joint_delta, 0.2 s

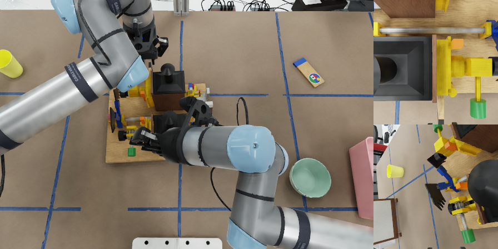R joints 20 -55 102 -45 96 102, 348 92 226, 21 73 -64, -19 -62 -76, 37. L joints -47 -149 -70 -87 -121 -237, 632 94 164, 0 0 -100, -5 100 0, 26. Camera 187 -18 796, 35 -1 -94, 0 -100 1

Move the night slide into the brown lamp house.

R500500500500500500501 L519511516468512482499
